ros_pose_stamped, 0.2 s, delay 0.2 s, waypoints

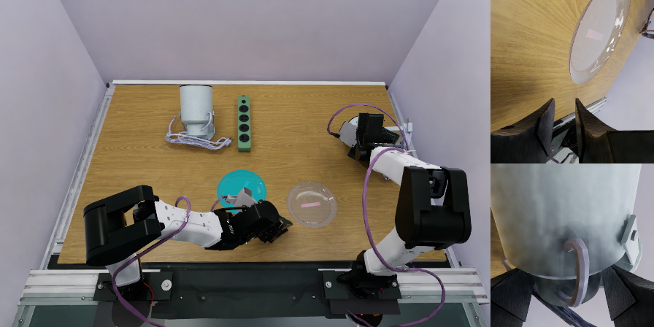R 382 -437 103, 57 -54 -62, 52 -34 78, 70. L 157 -109 44, 49 -58 -65, 43 -49 76, 22. Camera -140 16 854, 53 -1 -85, -1 -100 1
right_pose: {position: {x: 0.3820, y: -0.4373, z: 0.1028}, orientation: {x: 0.806, y: 0.401, z: 0.151, w: 0.409}}
right_gripper: {position: 0.0703}
left_pose: {position: {x: 0.1570, y: -0.1088, z: 0.0444}, orientation: {x: 0.851, y: 0.316, z: 0.142, w: 0.394}}
left_gripper: {position: 0.0219}

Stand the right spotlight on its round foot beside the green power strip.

right_pose: {position: {x: 0.4064, y: -0.3721, z: 0.1608}, orientation: {x: 0.869, y: 0.293, z: 0.312, w: 0.248}}
right_gripper: {position: 0.0297}
left_pose: {position: {x: 0.1571, y: -0.1088, z: 0.0444}, orientation: {x: 0.851, y: 0.318, z: 0.146, w: 0.391}}
left_gripper: {position: 0.0217}
